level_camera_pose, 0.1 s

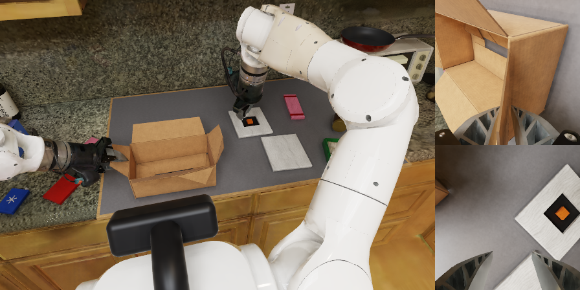R 89 533 688, -6 97 22, 55 -15 82, 40. L -265 572 533, 60 64 49, -65 74 -17, 9. Camera 735, 0 69 72, 100 0 0
R522633422494597522555485582040 L434643383560564549435574483009

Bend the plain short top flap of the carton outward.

R525636427493597523568487572040 L434643383560564549435574483008
